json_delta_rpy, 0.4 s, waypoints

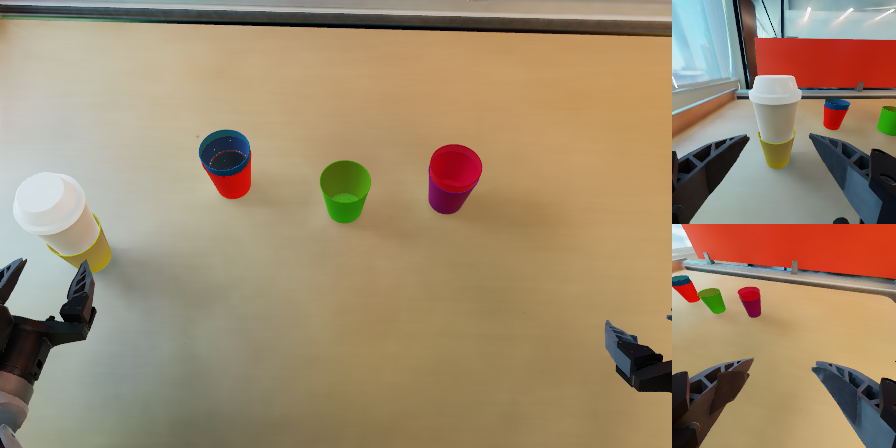R 350 -312 143, 77 20 -60, 25 -97 -1, 79. L 413 427 119, 98 -2 -21, -2 -100 0, 78. Camera 102 48 813, 49 2 -87, 3 -100 0

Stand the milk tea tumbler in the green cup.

{"left": {"position": {"x": -0.2, "y": 6.2, "z": 0.9}, "rotation": {"roll": 0.0, "pitch": -0.1, "yaw": 0.4}, "grip": 1.00}}
